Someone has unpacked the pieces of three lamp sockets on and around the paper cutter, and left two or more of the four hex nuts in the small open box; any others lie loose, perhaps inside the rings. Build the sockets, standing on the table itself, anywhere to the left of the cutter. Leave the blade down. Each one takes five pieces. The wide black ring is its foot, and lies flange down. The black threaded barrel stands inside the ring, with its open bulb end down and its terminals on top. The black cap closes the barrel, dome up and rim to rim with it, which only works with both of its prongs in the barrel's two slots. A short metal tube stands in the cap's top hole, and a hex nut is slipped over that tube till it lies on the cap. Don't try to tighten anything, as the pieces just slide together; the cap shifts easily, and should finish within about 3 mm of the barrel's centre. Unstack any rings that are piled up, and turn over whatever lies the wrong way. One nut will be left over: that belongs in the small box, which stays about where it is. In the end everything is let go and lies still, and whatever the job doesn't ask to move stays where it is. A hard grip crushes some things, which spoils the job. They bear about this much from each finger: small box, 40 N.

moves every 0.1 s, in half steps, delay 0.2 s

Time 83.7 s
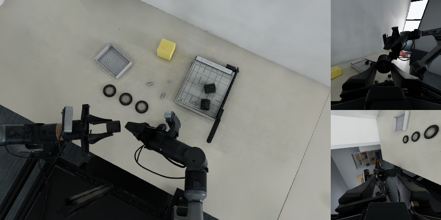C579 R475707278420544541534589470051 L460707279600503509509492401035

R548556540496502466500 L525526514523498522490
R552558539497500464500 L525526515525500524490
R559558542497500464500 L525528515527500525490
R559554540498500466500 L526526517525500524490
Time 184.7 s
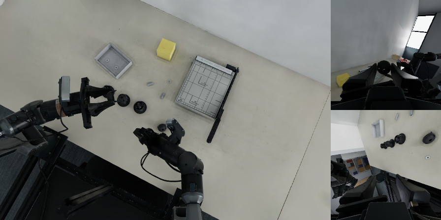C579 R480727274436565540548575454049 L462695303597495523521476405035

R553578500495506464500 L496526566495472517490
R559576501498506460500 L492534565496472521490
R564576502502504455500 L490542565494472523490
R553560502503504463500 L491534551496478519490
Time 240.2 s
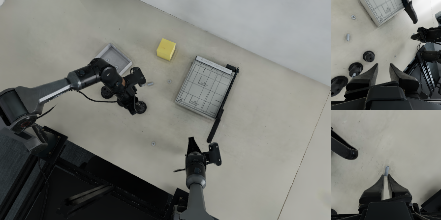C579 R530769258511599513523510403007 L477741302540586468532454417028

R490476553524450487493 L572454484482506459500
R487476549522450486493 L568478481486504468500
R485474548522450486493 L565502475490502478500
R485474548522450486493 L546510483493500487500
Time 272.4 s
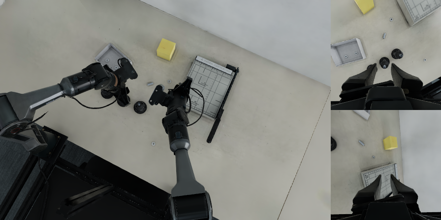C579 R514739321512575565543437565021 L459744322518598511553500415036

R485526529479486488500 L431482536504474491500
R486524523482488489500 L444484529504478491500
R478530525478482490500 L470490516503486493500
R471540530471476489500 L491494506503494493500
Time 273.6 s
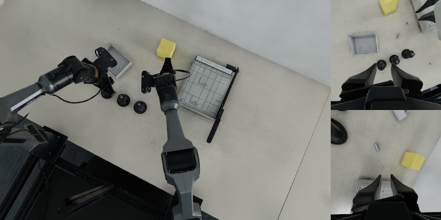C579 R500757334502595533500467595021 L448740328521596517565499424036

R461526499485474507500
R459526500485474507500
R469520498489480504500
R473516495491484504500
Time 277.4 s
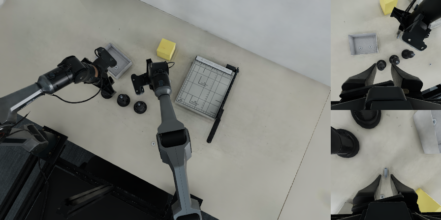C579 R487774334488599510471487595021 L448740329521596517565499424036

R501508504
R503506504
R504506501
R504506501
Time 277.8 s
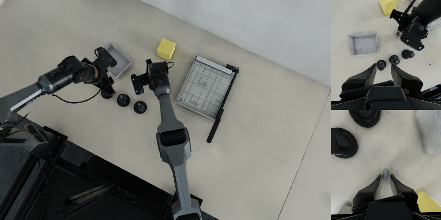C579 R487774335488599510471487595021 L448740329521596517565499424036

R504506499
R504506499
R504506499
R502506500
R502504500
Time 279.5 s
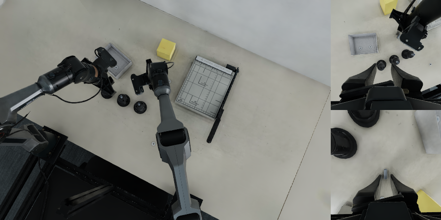C579 R487774335488599510472487595021 L448740329521596517565499424036

R500502500500500500491
R500502498500500500494
R500502498500500500494
R501502496498500500494
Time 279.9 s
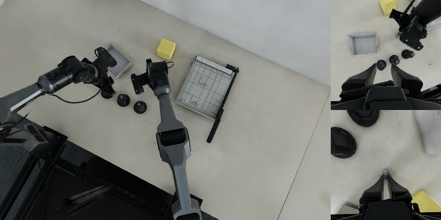C579 R487775335488599510472487595007 L448740329521596517565499424036

R501502496
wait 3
R505482505508506500494
R507464515517508503494
R515448515521518502494
R520430521527526501494
R525420524533536502494
R527414525537540503494
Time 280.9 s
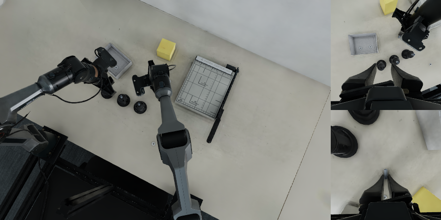C579 R489773334490599514479484596007 L448740329521596517565499424036

R532418516538542505494
R534422508536542505494
R535424499536540507494
R531424494536540509494
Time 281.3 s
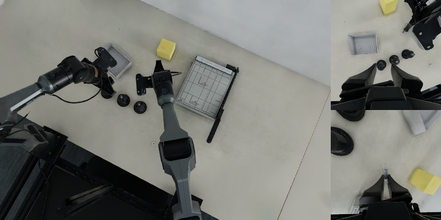C579 R495766333496596529501471596007 L448740329521596517565499424036

R528424486539538513494 L524502479487508494491
R525424483540536517494 L549504460475518488491
R513436495533524512494 L544504465480516490500
R507438497531520514494 L549506460477518488500
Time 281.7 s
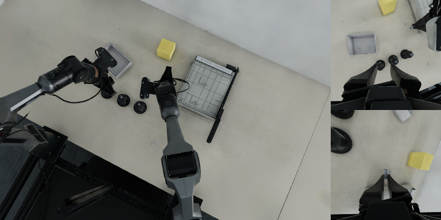C579 R502760327500591542522459588007 L450740326525596512563493423028

R505436493534520518494 L558504454475518486500
R503438493532518518494 L557504457477518488500
R500438488532518520494 L562500451477520484500
R496438480533518524494 L567496446476522482500
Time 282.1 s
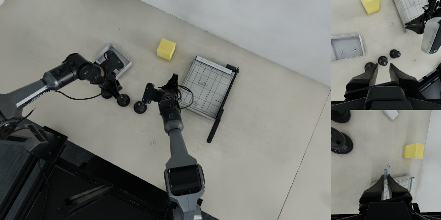C579 R504756322500586552535452580007 L459740320533594498555479420028

R495442483531516523494 L560496452479520484500
R492442477530514527494 L564492449478520482500
R488442472530514531494 L567488446478520480500
R489444476530512527494 L558490454481518483500
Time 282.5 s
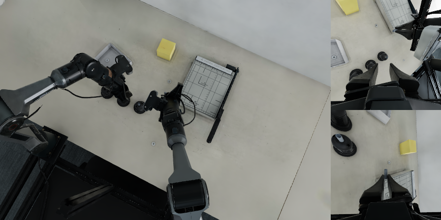C579 R504753315497580560548448571007 L468739314542589484545465418028

R488446472528512529494 L562484451480520479500
R488446468530512531494 L566480449477520476500
R489448476526510528494 L556482455482518479500
R487452474526508528494 L554484455482516481500
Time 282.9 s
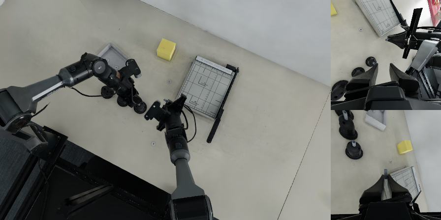C579 R504751306492573567561450562007 L479737308551581472533451419028

R487452476523506526494 L551486460484516483500
R487454476523506526494 L547488460486514482500
R488456488520504521494 L535492469490512488500
R488458492519504517494 L528500474492508491500
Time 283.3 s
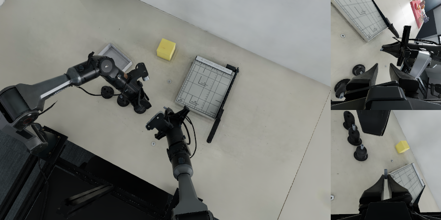C579 R503749299487568573570454555007 L487734302557573462522442422028

R489458494519502517494 L524506479495506495500
R489460494519502515494 L523510479495506497500
R489460498517504515494 L521510484497504496500
R490460500517502513494 L520510486
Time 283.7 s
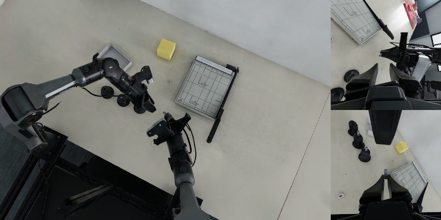C579 R502748294484564575574458552007 L490734299559569458518439423028

R490460500517502513494 L520508486
R490462500517502513494 L518510486497504496500
R490462502515502513494 L518508486
R491462508514500510494 L513506491
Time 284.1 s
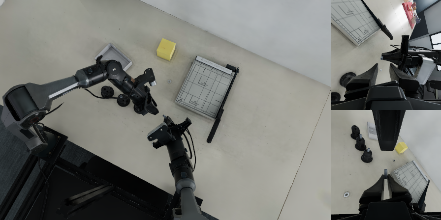C579 R502748291482562577576460550007 L493735298559569458517438423028

R492462514514500508494 L511504492
R493464516513500506494 L507502495
R493464516513500504494 L507502495
R493464516513500504494 L507502495
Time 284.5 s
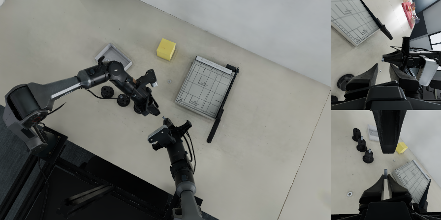C579 R502748290481561577578462549007 L493736297560568457516438424028

R493466516513498504494 L507502495
R492470514511498504494 L505502495
R494478511509498502494 L504502497
R498486509
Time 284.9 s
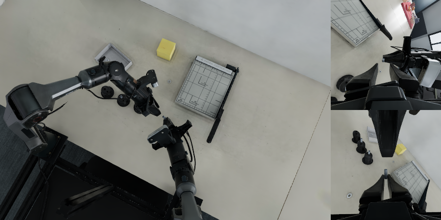C579 R501745291480558579579461548007 L494736297560568457515437424028

R499492504
R500496502
hold
hold
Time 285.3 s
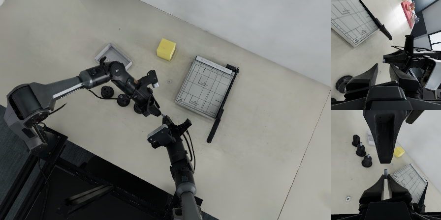C579 R501743292479556581579460547007 L494736297560567456515437424028

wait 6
L506502499500498500500
L512506500502496500500
L516512497
L517514495
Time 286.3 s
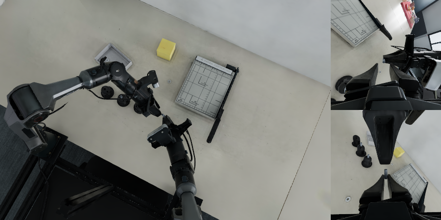C579 R501743292479556581579461547007 L495736296560567456515437423028

L513510495
L511510496
L509510496
L508508498
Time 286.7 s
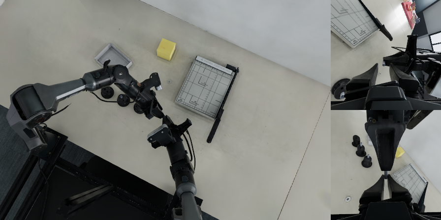C579 R501743292479556581579461547007 L497739295560568457516438423028

L508508498500500500492
L507508497500500500492
L506506497
L504504497
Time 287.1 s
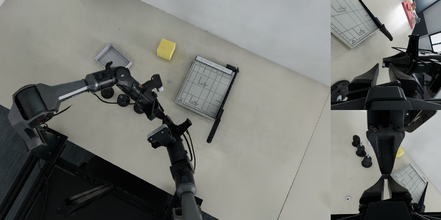C579 R501743292479556581579461547007 L498740294560568457516438423020

hold
hold
hold
hold
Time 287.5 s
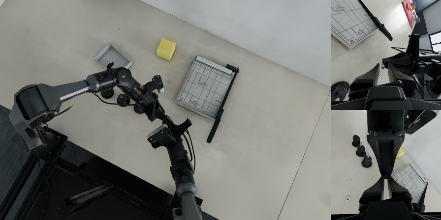C579 R501743292479556581579461547007 L499740294560568457515438423020

L498502502500500500480
L498502502500500500480
L498502500500500502494
L498500498500500500495
L498500498498500500495
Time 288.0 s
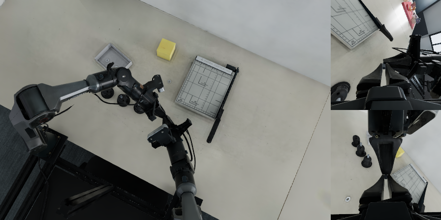C579 R501743292479556581579460547007 L499740294560568458516438423006

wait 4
R498502500500500500516
R498502500500500500516
R498500500500500500511
hold
hold
hold
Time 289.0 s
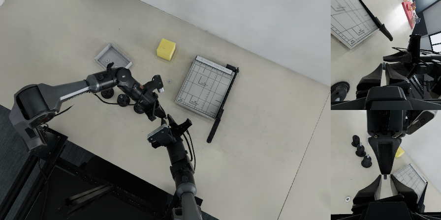C579 R501743292480555581579461547021 L499740294560567457516437424006

hold
R504502481492502502500 L481496510501500506495
R511502463486506503500 L465490517502498510495
R517504460484508499500 L445496533509490517495
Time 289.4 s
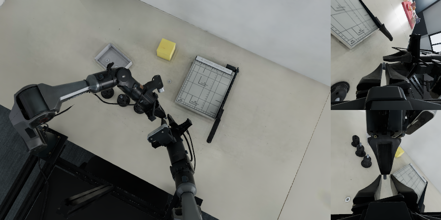C579 R501743292480556581579461547021 L499740294560568457516437424006

R519506464482508493500 L432500550516482519495
R517510472484506493500 L447504543515484515495
R519518484482508489500 L447512545518482517495
R519522494479510486500 L440518546520480519495
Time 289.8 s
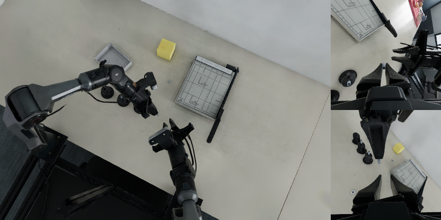C579 R504743287484562576581464547021 L489740298555575462526442423006

R518522501479510486500 L443516543519480517495
R515530501475512486500 L437516545522478518495
R511536502473512487500 L431516546524478518495
R509536502473512485500 L427516545524480518495
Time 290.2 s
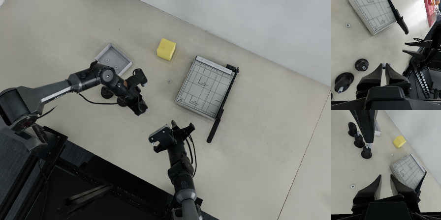C579 R505745287491571570580463547021 L479743303549583473538452421006

R506538499473510485500 L425514545525480515495
R501540494471508487500 L423512545527480515495
R498540490469508488500 L424510547527478515495
R488540482468504490500 L422508548529478513495
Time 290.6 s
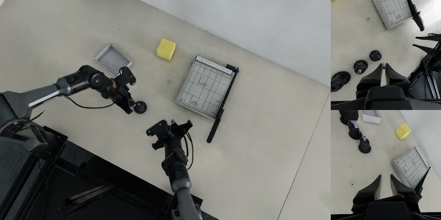C579 R505751288499580560580464548021 L466747308541590488550466420006

R483540477466502492500 L420506548531480510495
R480540471466500494500 L419504546531480510495
R475540464465500497500 L421504546532480508495
R472540459461498497500 L422502548534480508495
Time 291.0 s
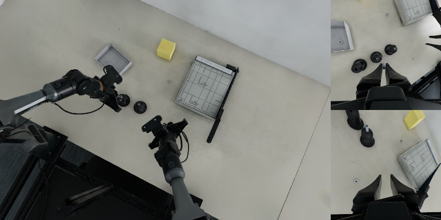C579 R502756286503589546580470553021 L452749313533594504560482422006

R476532462467498496500 L439500542529484505495
R472530459465496499500 L455506539523490502495
R471526457467494500500 L468510535518494499495
R471524457467492500500 L475512529514496497495
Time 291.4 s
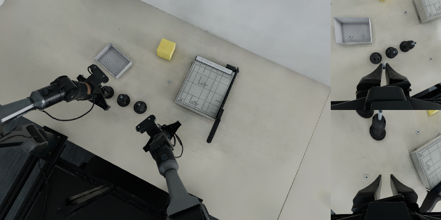C579 R497761280503596529579480558021 L440751318527594520568496426006

R474520460472494501500 L486504523512498498495
R479516465478494500500 L497496517509500496495
R484512470482496499500 L503492514509500496495
R489510476484496499500 L505492513507500497495
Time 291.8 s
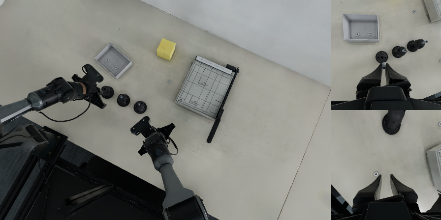C579 R491764275500599516577490563021 L436753320526594523569498428006

R490510480485496499500 L504492511507500497495
R492510479485496499500 L504492511506500497495
R492510477485498499500 L504492509
R492508477485498499500 L503496506
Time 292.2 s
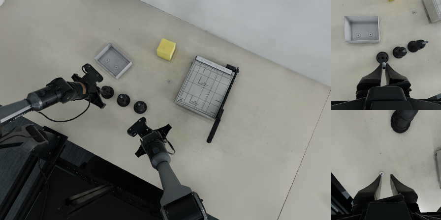C579 R489765273499599510575495566021 L437753321527593525569499428006

R497506482489498498500 L503496504
R502506487491498498500 L503496504
R504504491494500499500
R504504491
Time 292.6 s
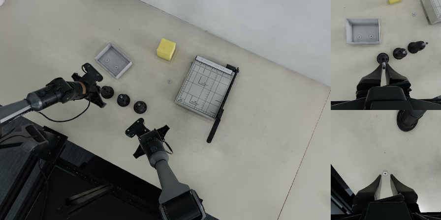C579 R487765272498600506575497567021 L437753322527593526569500428006

R504504491
R506504491
R507504493
R505504495
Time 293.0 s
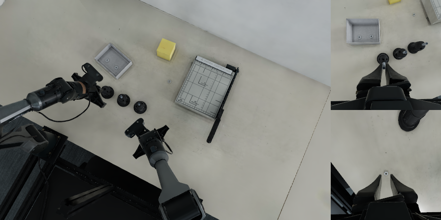C579 R487766271498600505574498567021 L437752322527593526569500428006

R504502497
R504502497
hold
hold
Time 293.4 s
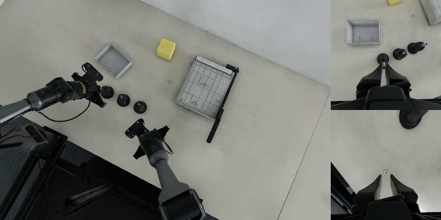C579 R487766270498600504575499567021 L437752322528593526569500428006

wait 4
L505506505502500500495
L510508512504500497495
L513514514
L511520514500502500495
L506518511
L503516507
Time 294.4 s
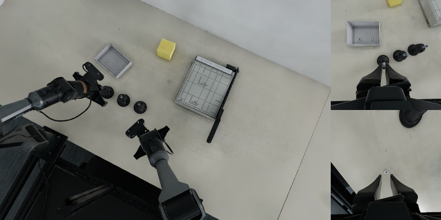C579 R487766270498600503575499567021 L438753324528592527570500428006

L505516505
L505516503
L502516502
L500516500
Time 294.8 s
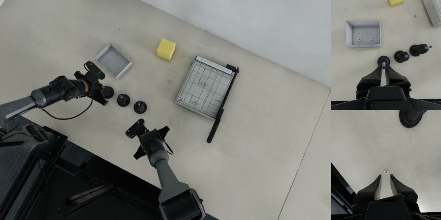C579 R487766270498600503575499567021 L439755325528592527569500428006

L499516496
L499518494
L497518493
L497518493
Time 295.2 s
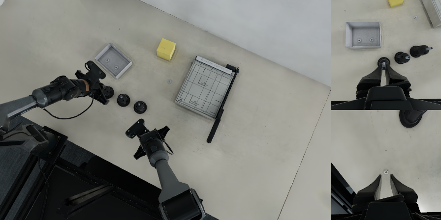C579 R487766270498600503575499567021 L439755325529592528569500428006

L497516493
L497514493
L497514494
L497512494
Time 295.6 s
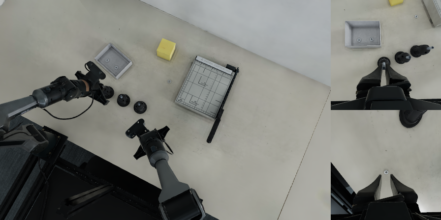C579 R487766270498600503575499567021 L439756325529592528569500428006

L499510494
L499506496
L500504498
hold
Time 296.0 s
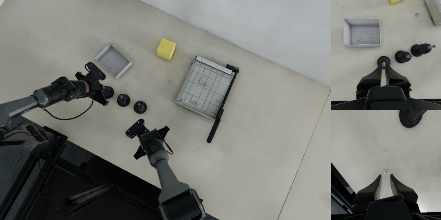C579 R487766270498600503575499567021 L439757325528592527569500428006

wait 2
L497502496498500502495
L495500495
L495500497
L495500497
L493502495
L493504493497500505495
L490504492493500507495
L488506492490500512495
L491506494487500515495
L493504497485500517495
L495504497485500517495
